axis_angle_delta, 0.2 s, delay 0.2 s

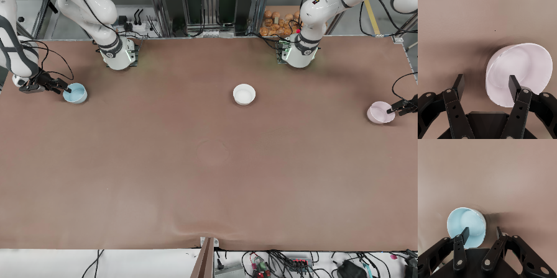R 227 -796 48, 1 23 -97, -3 -97 -23, 71. L 369 950 47, -1 -23 -97, -3 -97 23, 70. Camera 855 32 1036, -33 -3 -94, 0 100 -3

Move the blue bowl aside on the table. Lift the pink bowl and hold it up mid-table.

right position: 0.4 0.1 -1.2; rotation: 0.28 0.32 0.91 0.3; gripper: 7.0
left position: -0.4 -0.7 -1.3; rotation: 0.61 -0.76 0.23 0.4; gripper: 7.0
